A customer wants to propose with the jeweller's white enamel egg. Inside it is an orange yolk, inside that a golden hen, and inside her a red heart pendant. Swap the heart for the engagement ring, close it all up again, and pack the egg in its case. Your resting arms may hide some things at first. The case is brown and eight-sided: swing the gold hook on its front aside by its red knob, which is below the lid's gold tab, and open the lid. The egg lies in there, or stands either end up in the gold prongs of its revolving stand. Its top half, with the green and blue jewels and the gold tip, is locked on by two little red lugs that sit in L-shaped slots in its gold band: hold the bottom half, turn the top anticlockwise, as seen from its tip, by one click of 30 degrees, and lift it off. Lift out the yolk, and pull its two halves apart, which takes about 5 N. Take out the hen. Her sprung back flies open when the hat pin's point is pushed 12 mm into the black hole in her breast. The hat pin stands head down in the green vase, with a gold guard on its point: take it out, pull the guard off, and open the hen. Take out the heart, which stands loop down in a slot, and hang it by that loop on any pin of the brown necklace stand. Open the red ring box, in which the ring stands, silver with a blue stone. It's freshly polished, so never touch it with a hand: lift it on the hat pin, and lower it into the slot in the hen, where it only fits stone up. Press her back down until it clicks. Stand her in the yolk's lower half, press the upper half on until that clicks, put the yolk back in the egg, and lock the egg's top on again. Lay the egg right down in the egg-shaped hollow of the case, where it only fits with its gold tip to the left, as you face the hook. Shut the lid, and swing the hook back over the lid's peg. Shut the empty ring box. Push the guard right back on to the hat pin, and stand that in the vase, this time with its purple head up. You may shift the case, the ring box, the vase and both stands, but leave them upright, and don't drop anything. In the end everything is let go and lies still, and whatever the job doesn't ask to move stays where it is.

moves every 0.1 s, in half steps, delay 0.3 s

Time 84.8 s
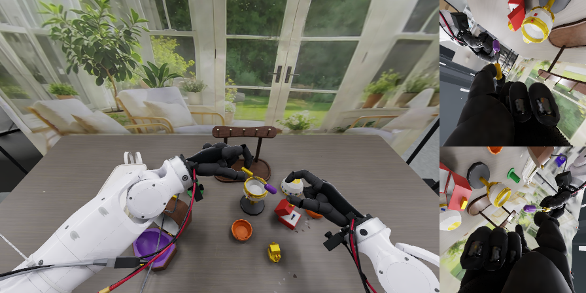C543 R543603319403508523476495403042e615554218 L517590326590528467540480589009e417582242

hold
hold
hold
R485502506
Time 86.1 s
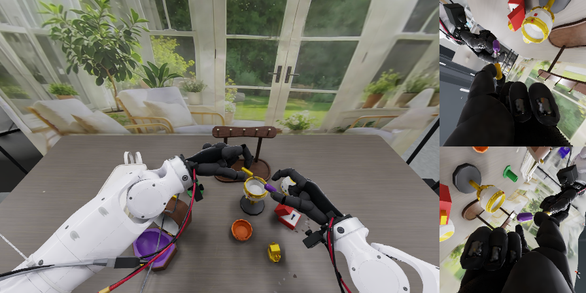C543 R534604321404507528472493404042e612559221 L517590326590528467540480589009e417582242

R492500503500500500460
R498500502500500500460
R500500502500500500489
R500500502500500500489
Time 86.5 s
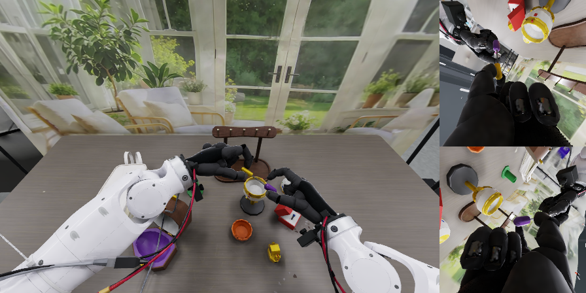C543 R532604322404507528472493404014e611561221 L517590326590528467540480589009e417582242

R500500502500500500489
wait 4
L490494501
L480486505
L471478508
L467474511
L465474513
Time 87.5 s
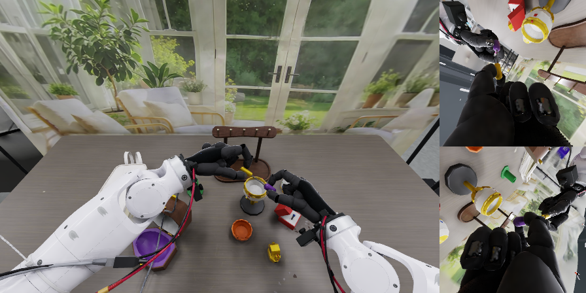C543 R532603322404507527472493404014e611561222 L515589326590528466540480590009e415582242

L465474511
L477484507
L491494505
hold
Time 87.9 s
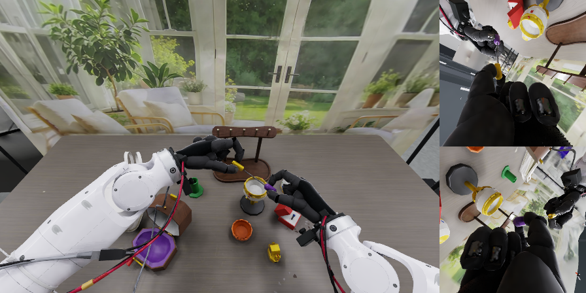C543 R532604322404507528472493404014e611561222 L509584328590528466540480590009e412580242

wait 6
Re493520479
Re482538458
R502504500e475550449
R504504499e468552446
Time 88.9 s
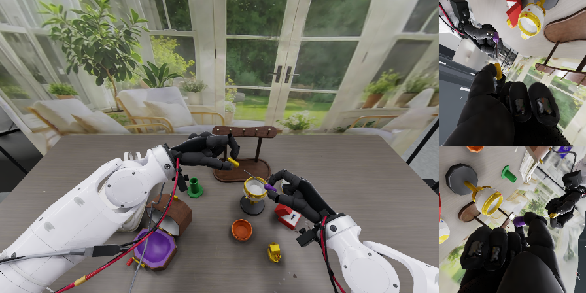C543 R532603322404507527473494404014e610563220 L508583328590528467540480589009e411580242

R503510495e462554443
R505516491e455556440
R511514494e447556437
R516510498e441556438
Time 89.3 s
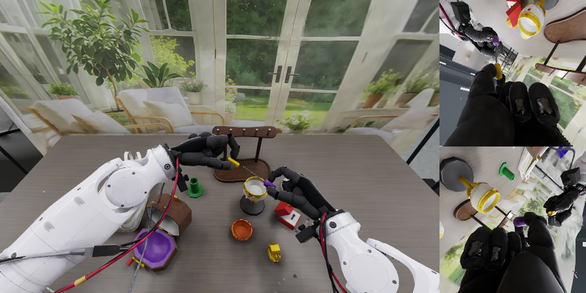C543 R531602323404506527473494404014e605570213 L508583328590528467540480589009e411580242

R518512497e435554440
R516512498e430552445
R516510498e433546453
R516510498
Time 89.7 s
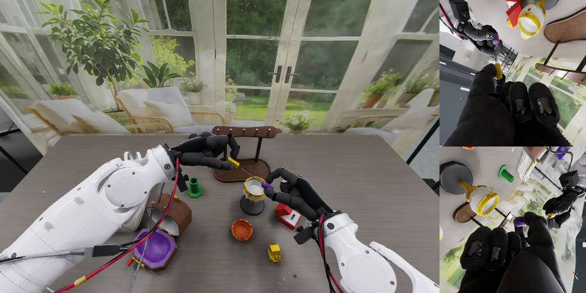C543 R530602322404506526473494404014e598578206 L508583328590528467540480589009e411580242

R514510496
R506510497
R504506497
R504504497
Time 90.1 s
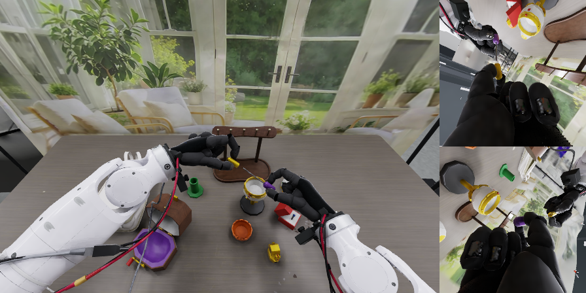C543 R532603322404506528472493404014e591583201 L508583328590528467540480589009e411580242

R502502500
hold
hold
hold
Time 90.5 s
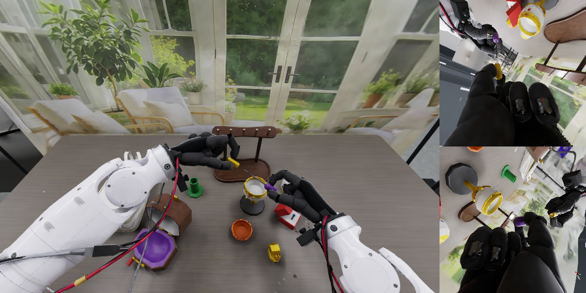C543 R532604322404507528472493404014e589584200 L508583328590528467540480589009e411580242

hold
R513518478495506493490 L496520488503502510494
R526534456492512485490 L491542477509504519494
R531540445492514483490 L490548471509506521494
R531538445492514485490 L490550469509506519494
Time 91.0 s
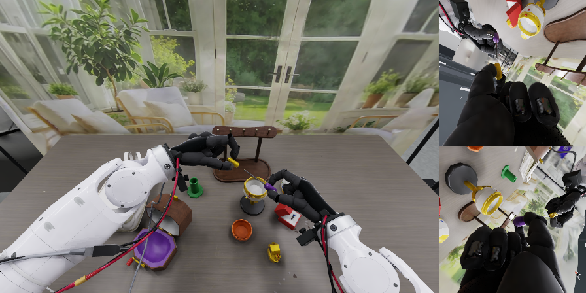C543 R533604321405509529470493405014e589583197 L508585328589531467541480589009e411579242

R531540445490514485490 L489552467509506519494
R529540445490514483490 L489554465509506519494
R529540445490514483490 L489552465509506519494
R530540443492514483490 L489554463509506521494
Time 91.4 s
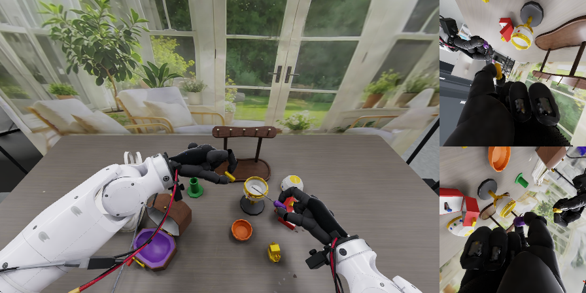C543 R539612311410522538460491409014e592579187 L505595322582546466547480586009e407579240

R531538445492514485490 L489554465509506521494
R529540445490514485490 L489554465509506519494
R531540445490514483490 L489554465509504519494
R529538447490514483490 L489554465509504519494
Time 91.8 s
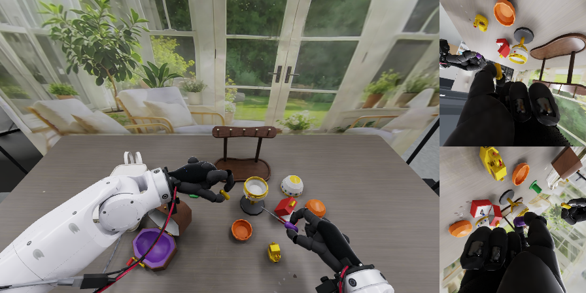C543 R545620300418534545449491414014e593575178 L503606316572561467554482582009e404578237

R529538447492514485490 L491552465509506519494
R529540445492516485490 L489552465509506521494
R529542445490516485490 L491548467509506521494
R527540446490514485490 L492546469509506519494
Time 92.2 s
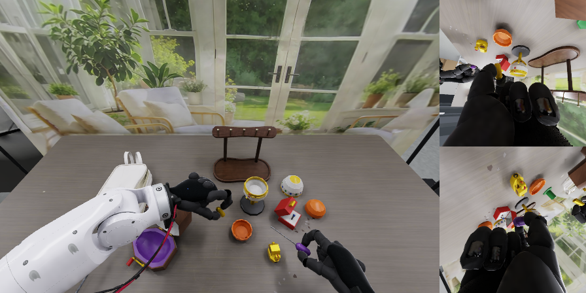C543 R552628290427547550440493420014e592570171 L501617310561573469559484579009e401577234

R526540444490514483490 L492548471509506519494
R527540446490514483490 L492546473509504519494
R527542446490514485490 L495542477509504519494
R529542445490514485490 L497538478509506521494
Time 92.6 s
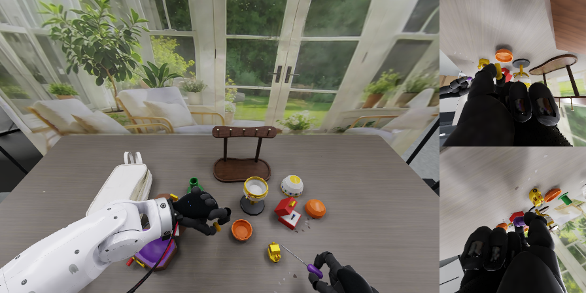C543 R558635280439558554431496428014e589567165 L498627304548583472564488576009e400577232

R525540448492514485490 L497534480507506519494
R515526466495508491490 L500520486506504511494
R504512483 L501520492508504515494
R501502496 L499526492511504519494
